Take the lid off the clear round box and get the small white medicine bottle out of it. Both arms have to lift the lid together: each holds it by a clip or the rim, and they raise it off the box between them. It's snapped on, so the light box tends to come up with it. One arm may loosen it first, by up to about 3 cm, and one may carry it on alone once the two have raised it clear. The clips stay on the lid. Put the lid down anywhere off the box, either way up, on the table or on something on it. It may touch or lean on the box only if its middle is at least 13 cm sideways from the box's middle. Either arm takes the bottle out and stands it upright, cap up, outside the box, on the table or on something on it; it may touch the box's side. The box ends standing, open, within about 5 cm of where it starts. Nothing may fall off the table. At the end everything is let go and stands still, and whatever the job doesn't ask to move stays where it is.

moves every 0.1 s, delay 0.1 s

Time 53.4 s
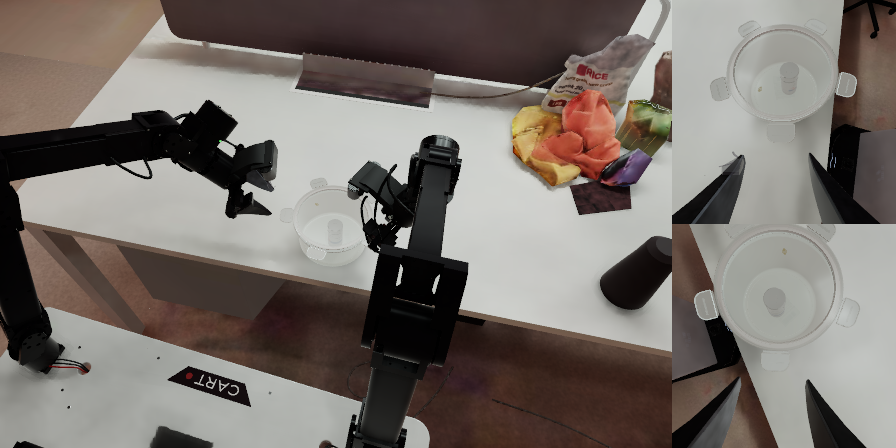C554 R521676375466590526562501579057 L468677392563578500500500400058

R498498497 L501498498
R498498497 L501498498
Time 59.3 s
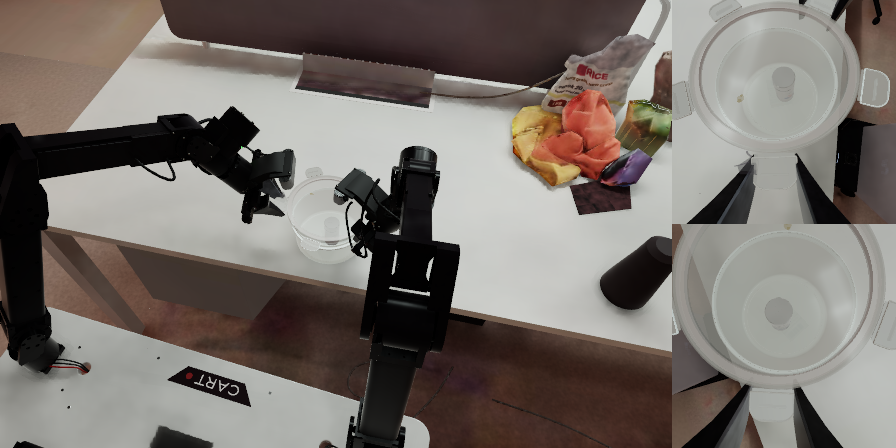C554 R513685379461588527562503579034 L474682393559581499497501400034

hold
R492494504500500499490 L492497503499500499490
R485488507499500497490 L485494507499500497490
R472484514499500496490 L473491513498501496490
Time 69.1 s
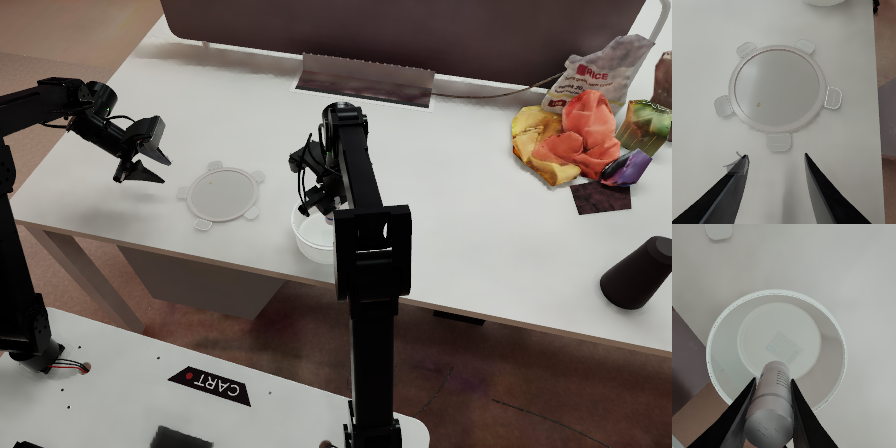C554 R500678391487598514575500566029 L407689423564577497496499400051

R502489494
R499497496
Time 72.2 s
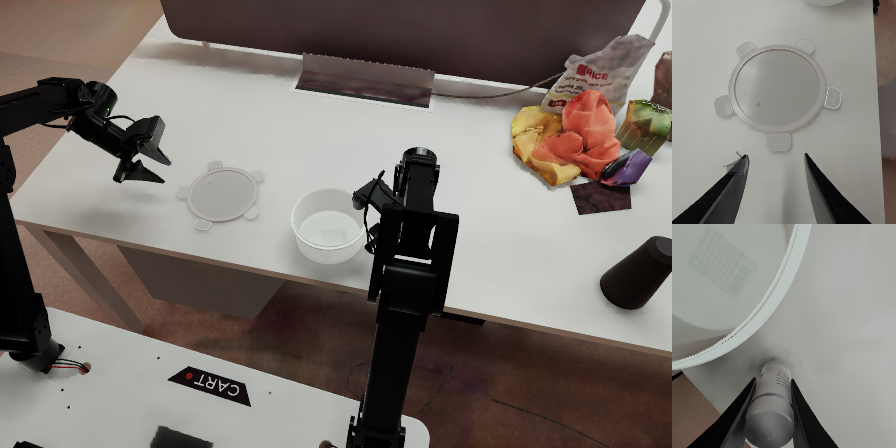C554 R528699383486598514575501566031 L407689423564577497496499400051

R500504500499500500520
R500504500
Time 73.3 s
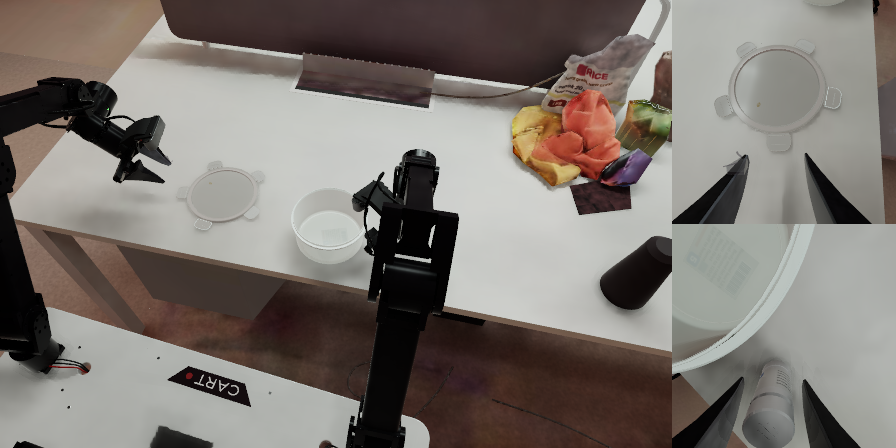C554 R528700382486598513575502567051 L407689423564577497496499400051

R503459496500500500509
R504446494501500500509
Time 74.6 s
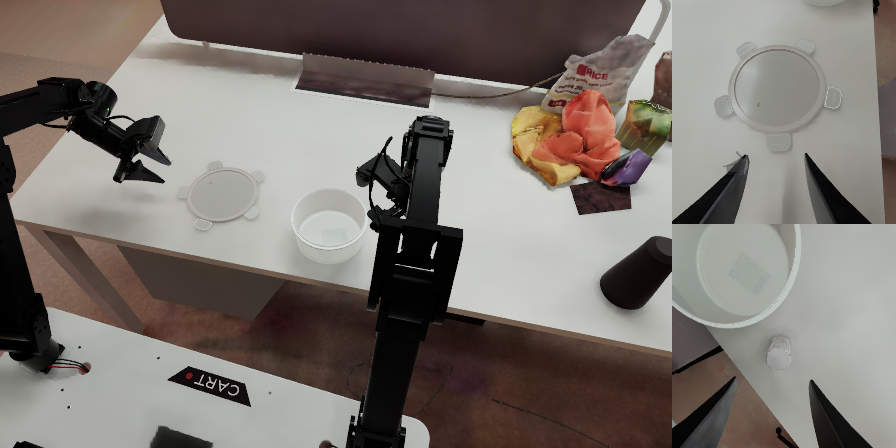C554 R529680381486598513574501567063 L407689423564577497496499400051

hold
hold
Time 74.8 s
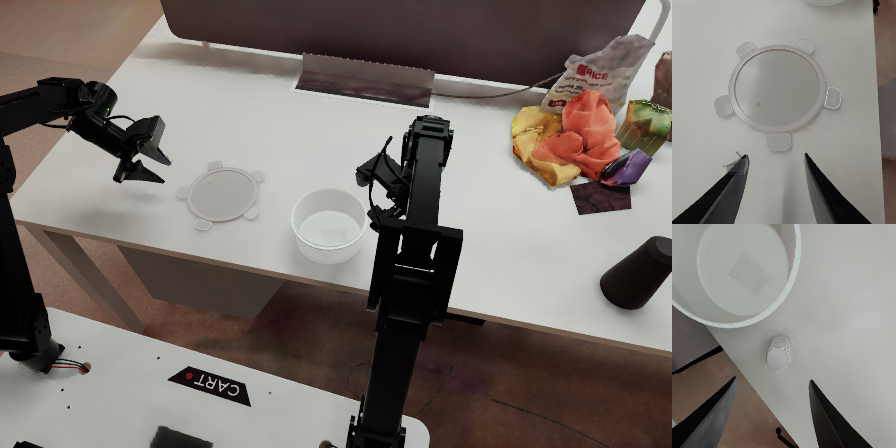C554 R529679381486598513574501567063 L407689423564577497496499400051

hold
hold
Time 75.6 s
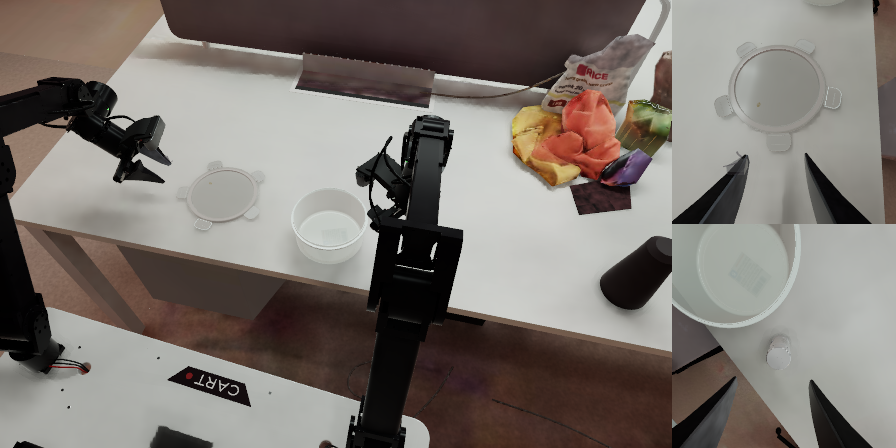C554 R529679381486598513574501567063 L407689423564577497496499400051

hold
hold
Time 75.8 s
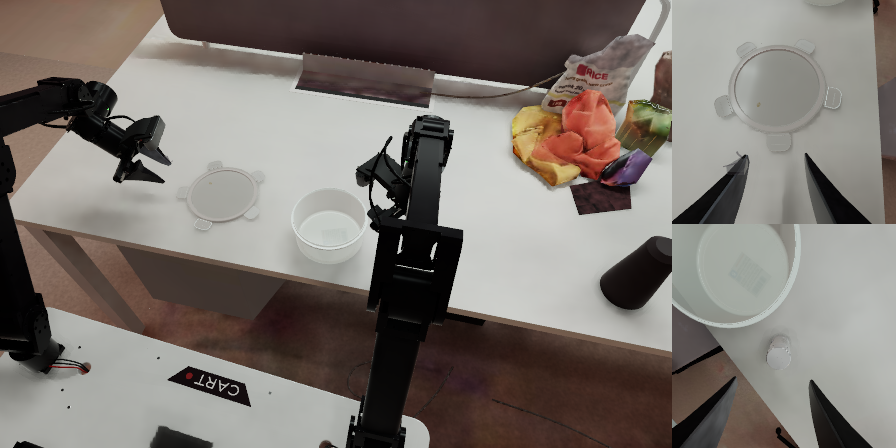C554 R529679381486598513574501567063 L407689423564577497496499400051

done
